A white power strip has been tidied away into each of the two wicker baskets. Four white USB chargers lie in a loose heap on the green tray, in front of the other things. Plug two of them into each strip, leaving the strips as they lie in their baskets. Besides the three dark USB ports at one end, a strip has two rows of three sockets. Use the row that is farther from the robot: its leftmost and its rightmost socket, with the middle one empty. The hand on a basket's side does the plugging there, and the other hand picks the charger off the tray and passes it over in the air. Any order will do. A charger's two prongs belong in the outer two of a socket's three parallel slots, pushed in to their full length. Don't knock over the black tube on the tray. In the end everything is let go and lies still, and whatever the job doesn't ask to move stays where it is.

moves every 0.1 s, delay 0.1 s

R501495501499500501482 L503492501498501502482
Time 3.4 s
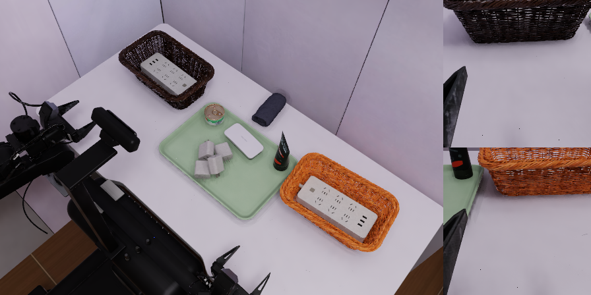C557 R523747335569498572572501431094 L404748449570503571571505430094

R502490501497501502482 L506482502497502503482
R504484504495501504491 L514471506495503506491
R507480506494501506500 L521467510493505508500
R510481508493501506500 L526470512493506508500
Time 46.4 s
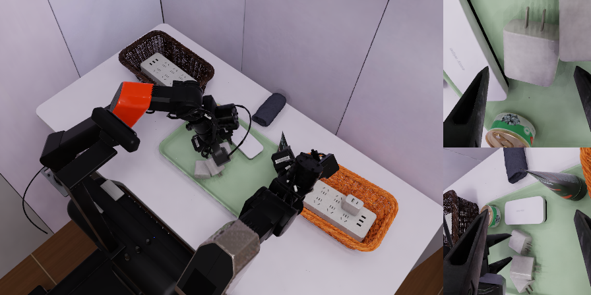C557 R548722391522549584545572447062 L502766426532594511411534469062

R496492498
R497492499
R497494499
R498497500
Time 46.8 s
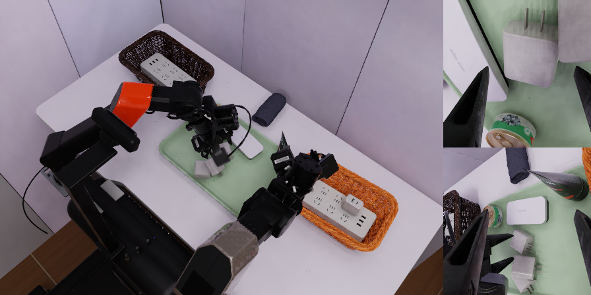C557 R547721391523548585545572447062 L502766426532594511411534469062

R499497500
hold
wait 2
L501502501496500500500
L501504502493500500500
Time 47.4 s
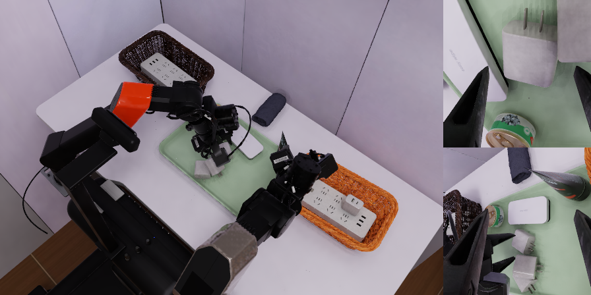C557 R547721391523547585546572448062 L502766425532594510411533470062

L502506505491500499500
L502507507491500499500
L501504505494499500500
L501505503497499500500
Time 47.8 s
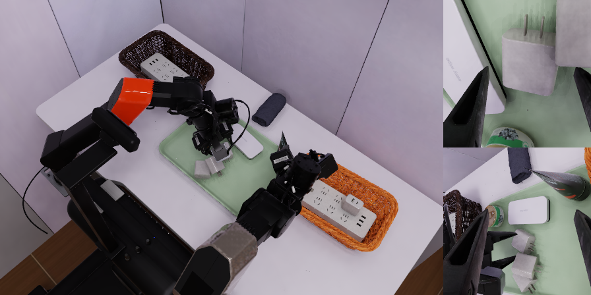C557 R547721391523547585546572448062 L503768426532595499411530467062

L503507502497500500500
L503508502496500500500
L503509503496499500500
L502507503
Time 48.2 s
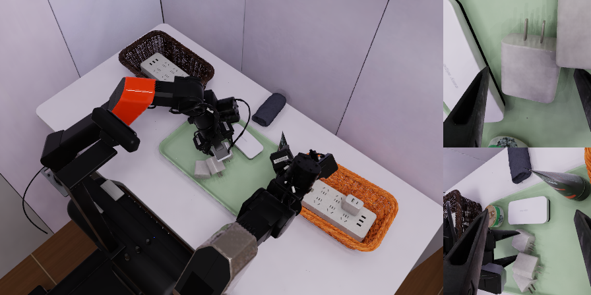C557 R547721391523547585546572448062 L504770426533594495411529466062

L502507502
L502507501
L503509501
L502509501
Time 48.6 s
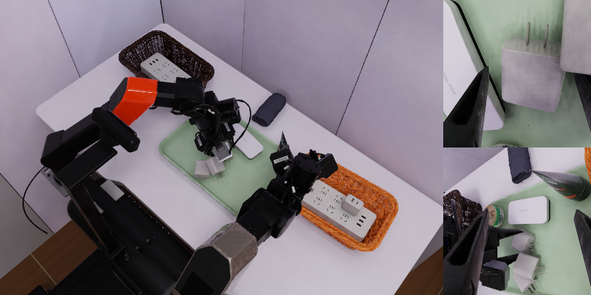C557 R547721391523547585546572448062 L504772426533594494411529466062

L503509501
L503509501
L502507501
L500504501
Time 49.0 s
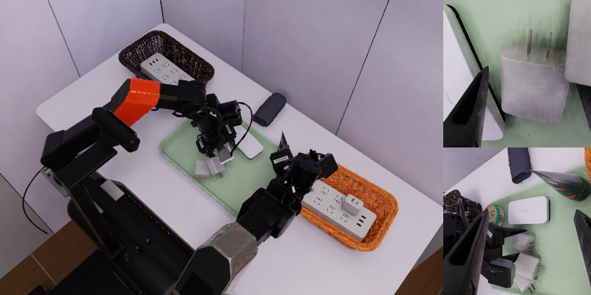C557 R547721391523547585546572448062 L505775426533594494411529466062

L500502501499499500460
L500502501499499500460
L501501501500500500460
L501501501500500500460
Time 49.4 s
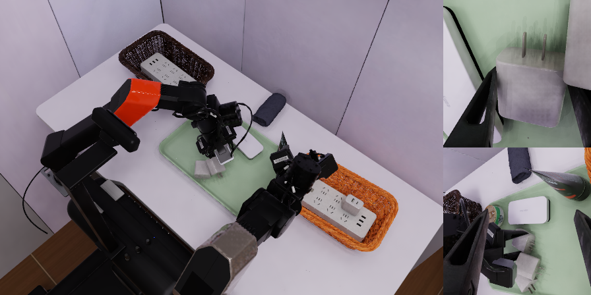C557 R547721391523547585546572448062 L505775426533594494411529466049

L500501501500499500460
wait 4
R500501500499498498500 L499490504500500499490
R499502500497497496500 L498479507500500498490
R499502500496496494500 L498471508498496496490
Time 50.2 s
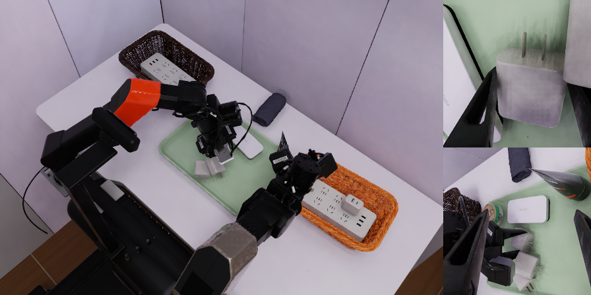C557 R546721391522548585548571448062 L505775427532595494411528465049

R500501500497495494500 L501466505497493494490
R499503501496495493500 L504470499494489494490
R499504501495494492500 L507477494492486495490
R499503500495493492500 L507484492492485496490
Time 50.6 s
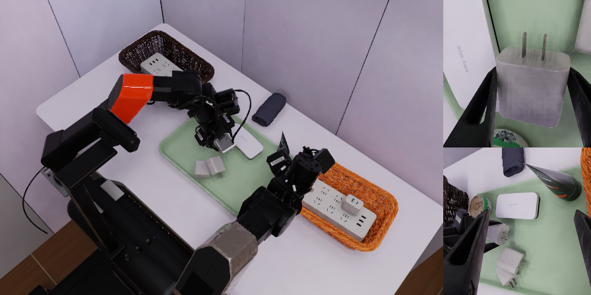C557 R546721390521550584559563449062 L506766428538592493418530451049

R499503500495493492500 L507488491491485496490
R499503500495493492500 L507488489490486496490
R499503501495493493500 L506486488490486496490
R499503501496493493500 L507485488490486496490
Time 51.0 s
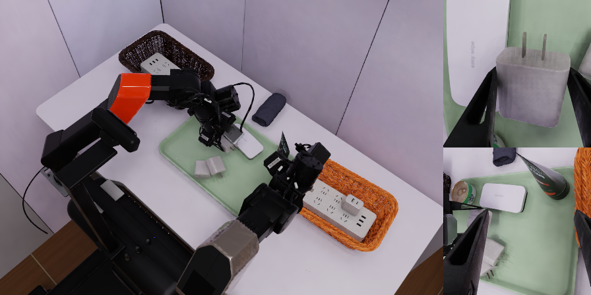C557 R545722390518553583571551452062 L509762426543590491434524429049

R498504500496492492500 L506485488490487496490
R498504499495492492500 L506486488490487497490
R498503500495493493500 L506484488490487496490
R499502500496493493500 L507486487489487497490
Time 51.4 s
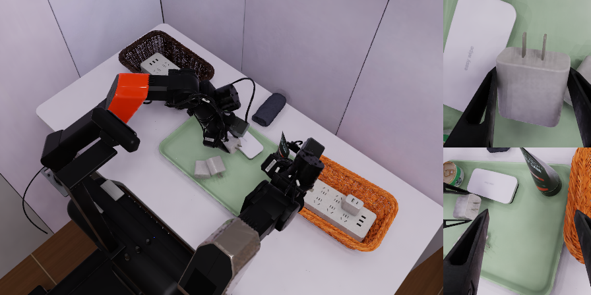C557 R544723390515556582582539458062 L511759423549587488453515413049

R498503500496492492500 L506486487488487497490
R498503500496492493500 L506489487488487498490
R497503500496492493500 L506490488489487498490
R498503500496491493500 L505491487488488498490
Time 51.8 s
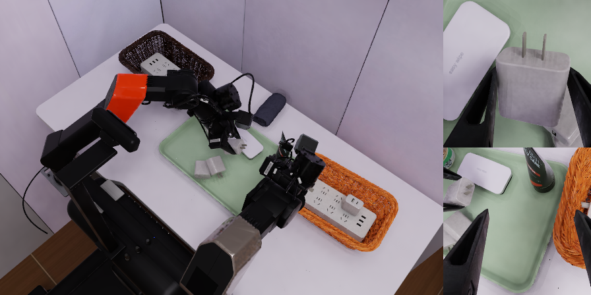C557 R543724389513558580591526467062 L515755419554583485477498403049

R497503499496491493500 L505492487488488498490
R498503499496492493500 L504492488488488499490
R498503499496492493500 L505491487487488499490
R498502499497491493500 L505491487487488499490
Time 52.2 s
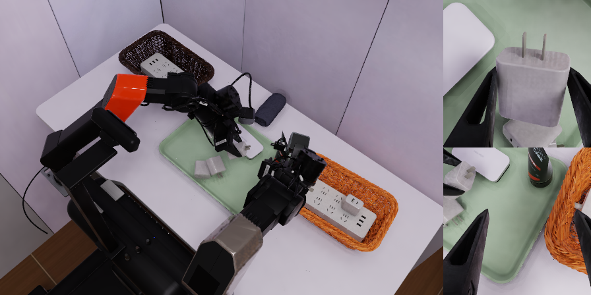C557 R541724388509561579597514478062 L517754416558579482497479402049

R497503499497491493500 L504492487487489499490
R497503499497491493500 L504492487487489500490
R497502499497491493500 L504491487487489500490
R498502499497491494500 L504491486487489500490
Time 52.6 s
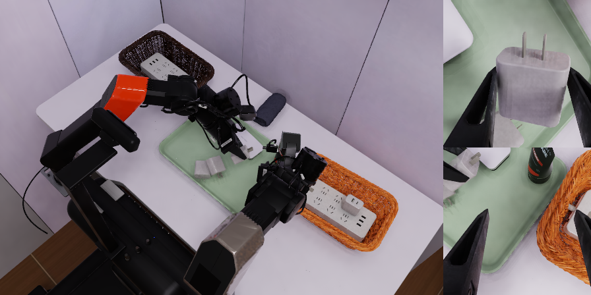C557 R540725387505563577600502492062 L519753412561576478516461409049

R497502499497491494500 L504491486486489500490
R497503499497491494500 L503492487486490500490
R497502498497491493500 L503491488486490500490
R497502498497491494500 L502491487486489501490
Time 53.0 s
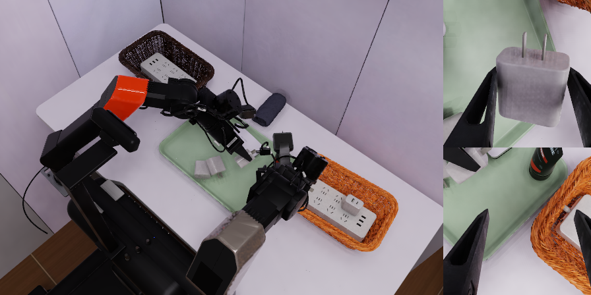C557 R538726386501566575600492505062 L521752409564572474533444424049

R497502498497491494500 L502491486486490501490
R497502499497490494500 L502490486486491500490
R496502498498490494500 L502490487485490501490
R496502498498490494500 L502490487485490501490
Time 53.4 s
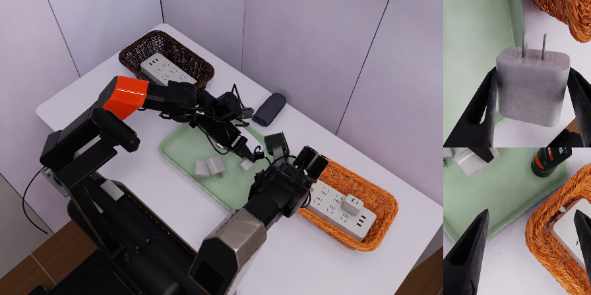C557 R536726385497568573596483520062 L523750405567569471547431445049

R496502498498490494500 L502490487485491501490
R497501498498490494500 L501490487485492502490
R496502498498490495500 L501490487485492502490
R496502498498490495500 L501489487485491501490
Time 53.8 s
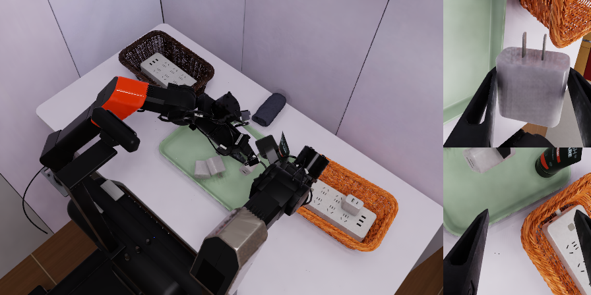C557 R535726384493570571590475534062 L524748402569564466557423470049

R496502498498490495500 L500490487485492502490
R496501498498490495500 L500489486485493502490
R496501498498489495500 L501489487485492502490
R496501498499489495500 L500490487484492503490
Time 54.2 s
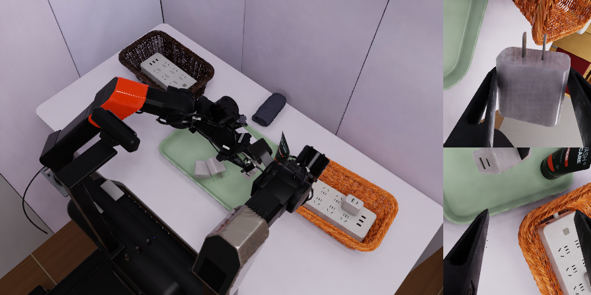C557 R533726382488573568582468548062 L525747398571560463563423497049

R496501498499490495500 L499490487484493503490
R496501497499490495500 L499489488485493503490
R496501497499489495500 L499489487484493503490
R496501497499489495500 L498488487484494503490
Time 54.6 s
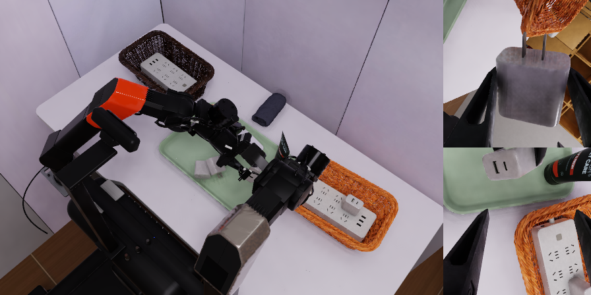C557 R531726381484574565570462560062 L526745395572555458567430524049

R496501497499490495500 L498489487484494503490
R496501497499490496500 L498489488484494503490
R495500497499489496500 L498489487485495504490
R497501499499493498500 L498491491491497502490
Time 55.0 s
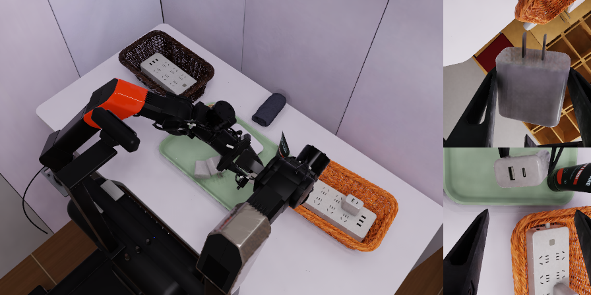C557 R529726379479576562557458570062 L526744391573551454568443546049

R498501499500495498500 L498491491492498501490
R497501498500493497500 L497491490488496503490
R497500498500493498500 L497491490490497502490
R497499498500493498500 L497490490490498502490
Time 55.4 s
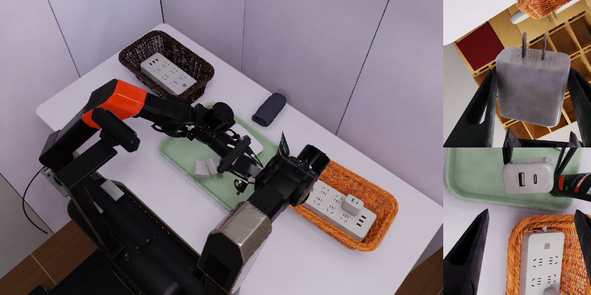C557 R528726378477576560549456575062 L526742389574548452567453557049

R497500498500492497500 L497489490487496503490
R499501499499495498500 L498491492492498501490
L497493494
L498494496
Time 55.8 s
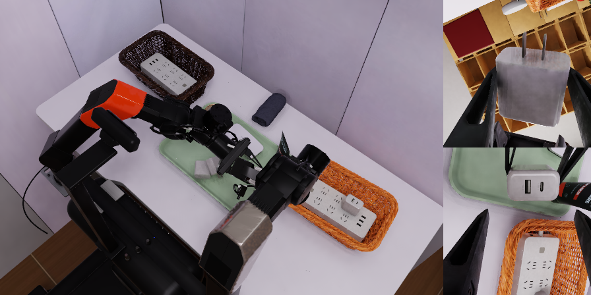C557 R527726378475577559543455578062 L525741388574545450566463565049

L498494496
L498493497
L498493497
L499495497
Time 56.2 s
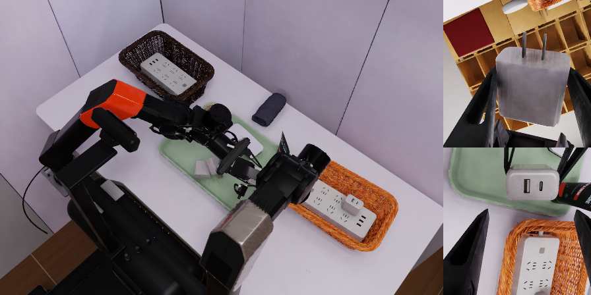C557 R527726378474577558543455578062 L525741387574544450566462565049

L499497498
hold
hold
hold
